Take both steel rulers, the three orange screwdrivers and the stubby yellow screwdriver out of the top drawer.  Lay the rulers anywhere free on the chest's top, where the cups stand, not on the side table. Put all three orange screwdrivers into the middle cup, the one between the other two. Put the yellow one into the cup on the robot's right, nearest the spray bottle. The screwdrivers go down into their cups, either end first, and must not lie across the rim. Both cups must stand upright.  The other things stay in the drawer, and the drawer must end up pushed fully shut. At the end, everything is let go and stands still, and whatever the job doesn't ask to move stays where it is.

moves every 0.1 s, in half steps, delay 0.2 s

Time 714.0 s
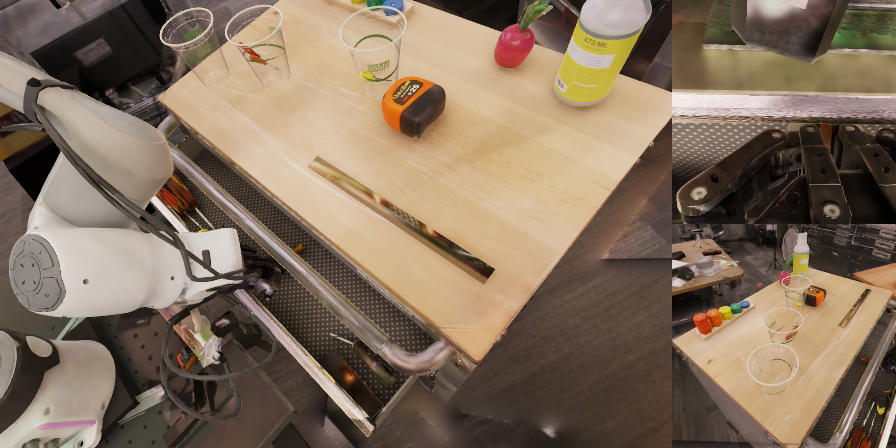C559 R447644314533589533427501569009e338520333

hold
hold
hold
hold
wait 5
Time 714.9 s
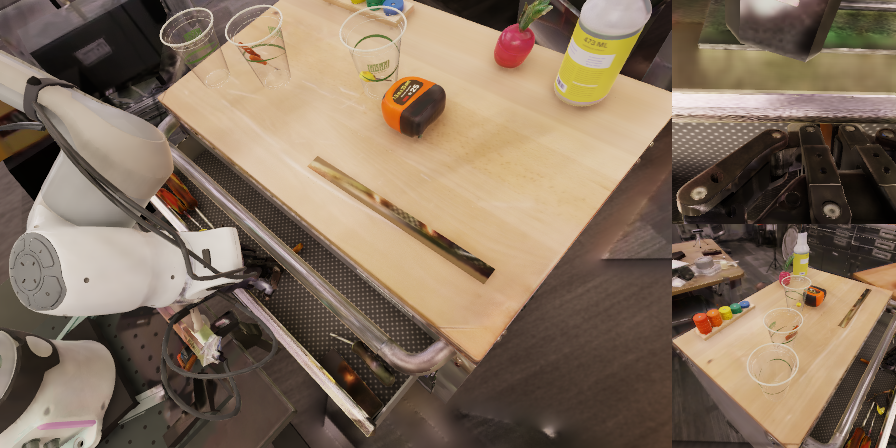C559 R446644314532589533427501568009e338519333

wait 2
R500498496502502498491
R500496494
R500496494e510486499
R500496496e510486499
R500496496
R500496496
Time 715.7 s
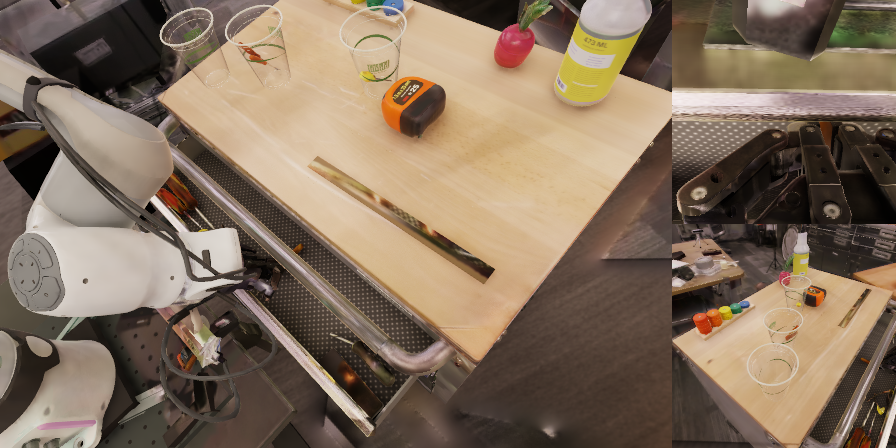C559 R447644314532589533428501569009e339519333

R500496496
hold
hold
hold
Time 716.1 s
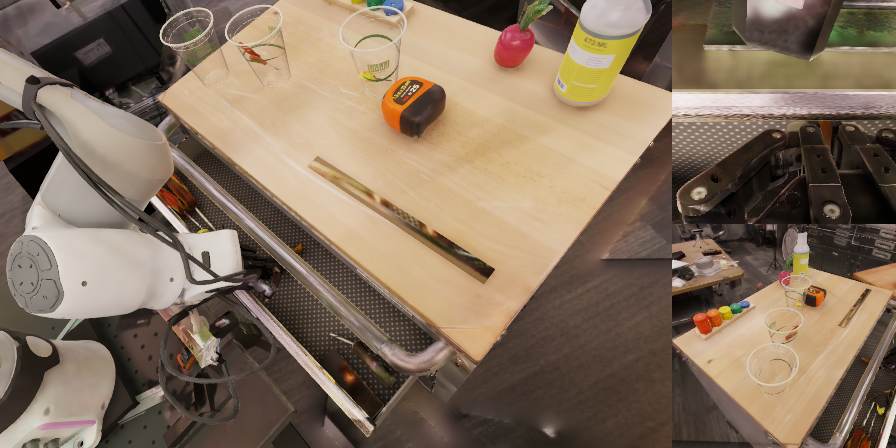C559 R447644314532589533428500570009e339518333

hold
hold
R500502496
R500502496
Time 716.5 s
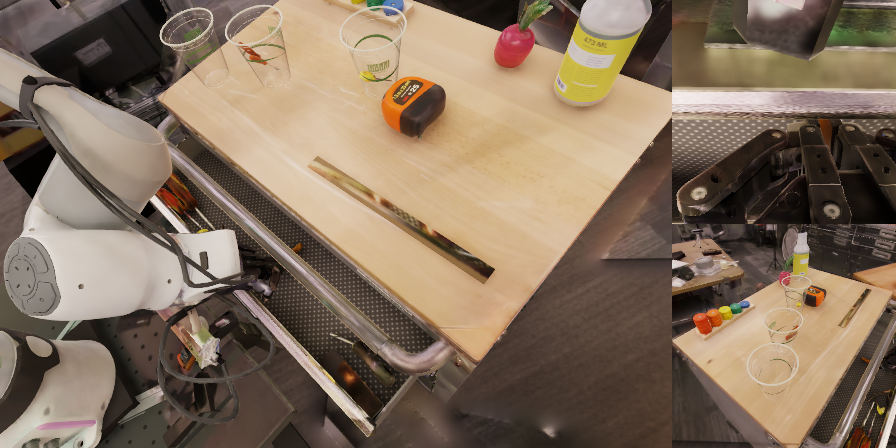C559 R447643314533588534428500569009e340517333

R500502496
R500502496
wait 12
R504502494
R507502490
R511502485
R515504481
R517504479e535504520
R519504479e537504520
